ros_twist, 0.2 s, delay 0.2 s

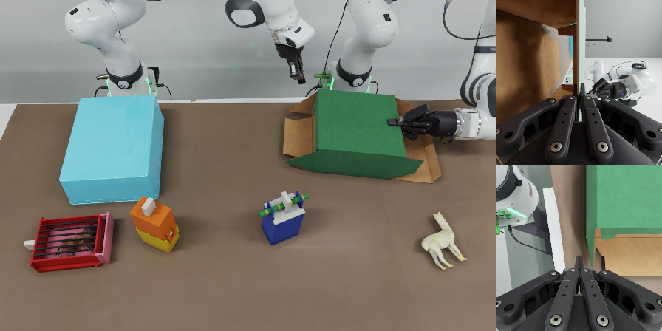R 180 181 130, 4 37 -93, 99 -14 -1, 1. L 356 418 123, -11 -99 -8, -1 -8 100, 5. Camera 1052 -30 889, -59 4 -81, 4 100 2

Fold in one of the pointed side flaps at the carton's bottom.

right_twist: {linear: {x: -0.024, y: 0.003, z: -0.002}, angular: {x: -0.05, y: 0.00, z: 0.00}}
right_gripper: {position: 0.000}
left_twist: {linear: {x: 0.000, y: 0.000, z: 0.000}, angular: {x: 0.00, y: 0.00, z: 0.00}}
left_gripper: {position: 0.000}
